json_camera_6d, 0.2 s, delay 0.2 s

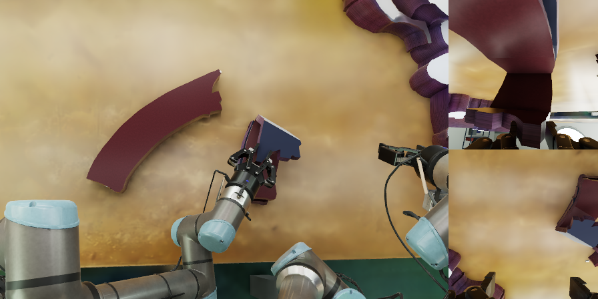R 394 -3 916, -15 -25 96, -99 -4 -16, 87. L 105 6 1117, 41 -64 65, -86 -51 3, 37. Camera 1236, 15 -24 -96
{"right": {"position": [0.394, -0.003, 0.916], "rotation": [-0.082, 0.968, 0.238, -0.986, -0.044, -0.161], "gripper": 0.087}, "left": {"position": [0.105, 0.006, 1.117], "rotation": [-0.313, 0.573, 0.758, -0.857, -0.514, 0.035], "gripper": 0.037}}

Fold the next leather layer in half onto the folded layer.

{"right": {"position": [0.394, -0.003, 0.916], "rotation": [-0.082, 0.968, 0.238, -0.986, -0.044, -0.161], "gripper": 0.088}, "left": {"position": [0.059, 0.082, 1.165], "rotation": [-0.327, 0.565, 0.758, -0.848, -0.530, 0.028], "gripper": 0.002}}
